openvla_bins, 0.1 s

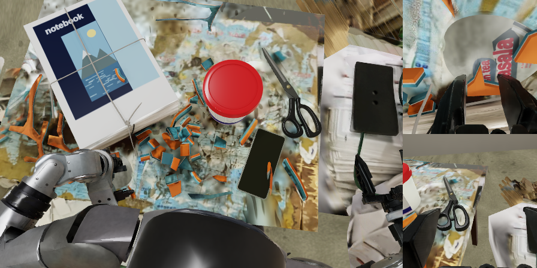R 334 44 537, -11 -86 51, 99 -9 7, 81. L -209 75 683, -2 12 99, -98 18 -4, 29. Camera 704, 0 -25 -97

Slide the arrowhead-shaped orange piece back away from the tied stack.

128 128 128 128 128 128 255 128 128 129 128 128 128 87
